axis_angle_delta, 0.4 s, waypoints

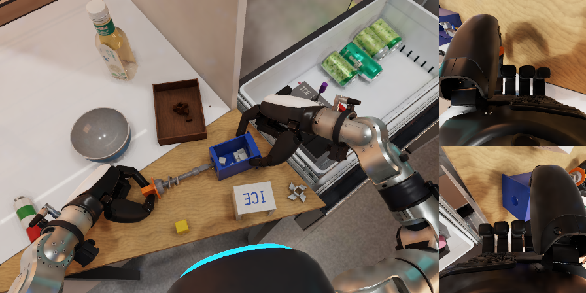R 307 -103 65, -13 92 -37, 99 13 0, 53, tips -66 65 189, -70 136 195, -56 85 122, -74 95 117, -93 101 109. L 270 116 29, 6 -80 -60, -98 -15 10, 12, tips -24 -81 192, -25 -114 197, -29 -83 134, -49 -88 131, -70 -93 128. Camera 72 19 630, 40 -10 -91, -25 -97 0

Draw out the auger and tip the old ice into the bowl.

right position: 0.0 0.0 0.0; rotation: -0.56 0.82 -0.10 0.3; gripper: 3.8; thumb: 0.0 0.0 0.0; middle: 0.0 0.0 0.0
left position: 0.0 1.4 0.9; rotation: -0.92 -0.32 -0.23 1.7; gripper: 0.0; thumb: 0.0 0.1 0.1; index: 0.0 0.0 0.0
